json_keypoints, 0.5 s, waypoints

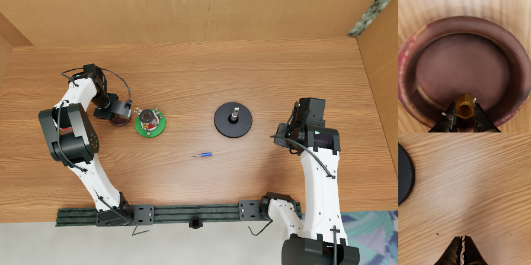R 223 -304 174, 31 -10 -95, -34 -94 -1, 0. L 395 329 22, -1 0 -100, -98 20 1, 15. Camera 4 -19 907, 32 0 -95, -3 -100 -1
{"right": {"points": [185.9, -291.6, 287.2, 226.1, -294.8, 173.8, 219.4, -313.6, 173.6]}, "left": {"points": [395.6, 328.7, 141.8, 377.3, 332.6, 21.9, 412.0, 325.6, 21.6]}}

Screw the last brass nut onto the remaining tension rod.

{"right": {"points": [185.8, -291.3, 287.2, 226.0, -294.6, 173.8, 219.2, -313.4, 173.7]}, "left": {"points": [398.2, 318.1, 238.6, 393.2, 321.0, 118.3, 412.9, 317.6, 119.0]}}
